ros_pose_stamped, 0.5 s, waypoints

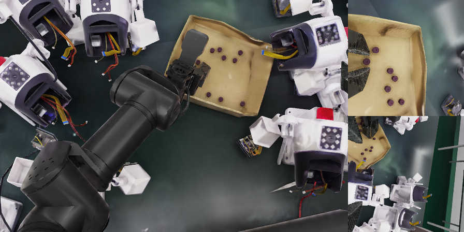R 378 -329 356, 78 22 -58, 28 -96 1, 95. L 518 -78 20, 50 -36 -79, -58 -82 1, 23. Camera 169 44 996, 21 -4 -98, -16 -99 0
right_pose: {position: {x: 0.3776, y: -0.3289, z: 0.3565}, orientation: {x: -0.879, y: -0.131, z: -0.454, w: 0.060}}
right_gripper: {position: 0.0946}
left_pose: {position: {x: 0.5179, y: -0.0782, z: 0.0196}, orientation: {x: 0.901, y: -0.285, z: 0.311, w: 0.101}}
left_gripper: {position: 0.0235}

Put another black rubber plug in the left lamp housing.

left_pose: {position: {x: 0.5178, y: -0.0788, z: 0.0162}, orientation: {x: 0.900, y: -0.285, z: 0.314, w: 0.102}}
left_gripper: {position: 0.0069}
